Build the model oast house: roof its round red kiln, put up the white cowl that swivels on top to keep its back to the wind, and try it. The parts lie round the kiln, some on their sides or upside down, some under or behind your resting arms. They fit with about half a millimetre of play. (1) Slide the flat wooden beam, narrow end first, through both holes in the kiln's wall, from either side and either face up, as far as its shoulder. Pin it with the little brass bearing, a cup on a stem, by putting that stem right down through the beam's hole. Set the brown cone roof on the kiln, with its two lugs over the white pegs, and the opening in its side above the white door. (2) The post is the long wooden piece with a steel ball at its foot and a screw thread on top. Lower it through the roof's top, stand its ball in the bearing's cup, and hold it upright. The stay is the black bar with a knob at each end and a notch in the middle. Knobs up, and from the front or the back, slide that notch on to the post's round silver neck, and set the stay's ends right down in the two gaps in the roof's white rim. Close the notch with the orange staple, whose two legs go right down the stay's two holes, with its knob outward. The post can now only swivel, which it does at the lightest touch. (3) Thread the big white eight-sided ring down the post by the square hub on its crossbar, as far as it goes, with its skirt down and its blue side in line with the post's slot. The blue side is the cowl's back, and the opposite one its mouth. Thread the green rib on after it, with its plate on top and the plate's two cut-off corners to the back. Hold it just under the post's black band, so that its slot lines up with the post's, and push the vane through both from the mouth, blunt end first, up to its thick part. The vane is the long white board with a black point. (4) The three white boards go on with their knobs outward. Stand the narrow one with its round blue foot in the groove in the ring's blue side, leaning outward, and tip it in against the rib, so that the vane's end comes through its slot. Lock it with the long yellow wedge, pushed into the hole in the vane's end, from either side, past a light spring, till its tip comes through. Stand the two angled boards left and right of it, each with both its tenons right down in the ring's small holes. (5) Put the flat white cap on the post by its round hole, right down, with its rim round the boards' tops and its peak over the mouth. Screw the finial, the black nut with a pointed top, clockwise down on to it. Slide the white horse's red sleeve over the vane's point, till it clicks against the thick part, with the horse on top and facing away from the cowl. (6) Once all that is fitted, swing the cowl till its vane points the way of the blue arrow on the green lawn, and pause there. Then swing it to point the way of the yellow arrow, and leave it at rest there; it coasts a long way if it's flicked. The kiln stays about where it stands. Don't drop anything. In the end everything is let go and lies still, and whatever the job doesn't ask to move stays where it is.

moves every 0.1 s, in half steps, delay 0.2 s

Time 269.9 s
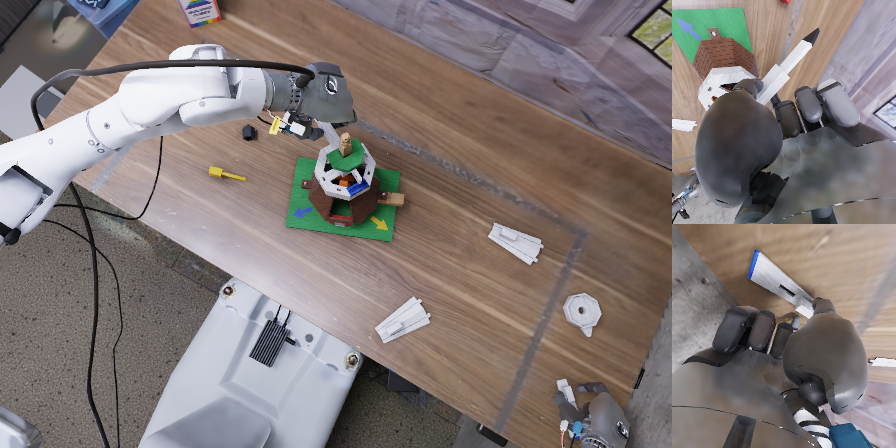C577 R620737216497599517402501478031e517672137 L494680334494599515584497553013e382646293

R498504501500500500470
R496504501500500500492
R498504501500500500492
R498504501500500500492
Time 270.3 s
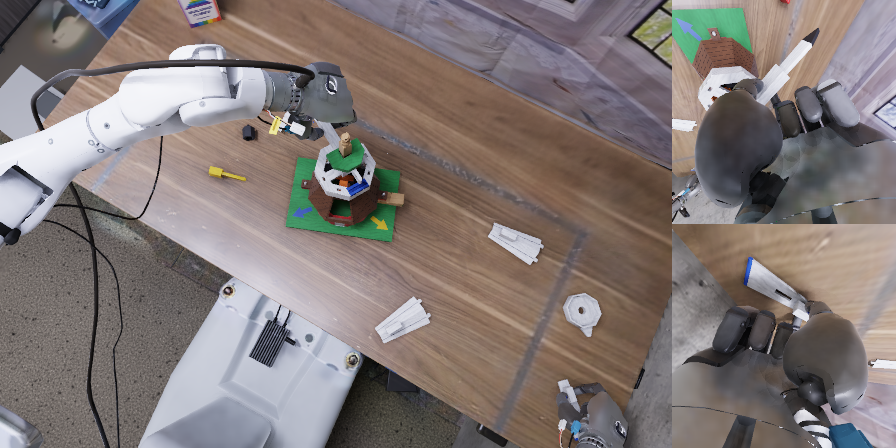C577 R620737216497599517402501478011e517672137 L494680334494599515584497553013e382646293

R498502501
R498502501
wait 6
R498476500
R498452500
R506456499
R513474497
R507490496
